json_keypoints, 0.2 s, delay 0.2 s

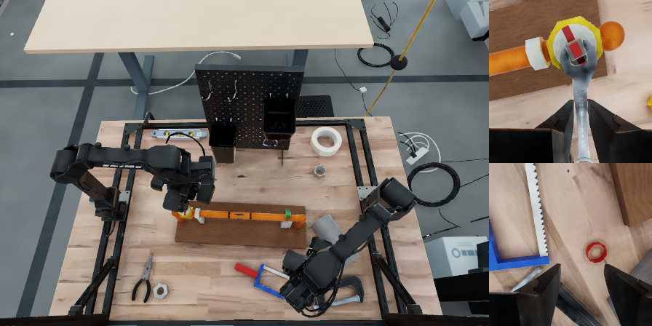R -212 -207 74, 12 -7 -99, 89 -44 14, 37. L 12 175 159, 1 2 -100, 28 96 2, 12. Camera -314 -31 1029, 45 2 -89, 0 -100 -3
{"right": {"points": [-226.9, -197.9, 192.7, -237.4, -194.0, 69.9, -186.5, -219.1, 78.1]}, "left": {"points": [10.5, 173.4, 279.1, 16.3, 190.5, 159.4, 7.4, 160.3, 158.8]}}

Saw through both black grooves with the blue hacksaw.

{"right": {"points": [-231.9, -186.9, 192.1, -256.4, -177.5, 71.7, -204.5, -198.4, 72.5]}, "left": {"points": [7.3, 164.1, 279.1, 12.8, 174.8, 159.3, 3.7, 157.0, 159.0]}}
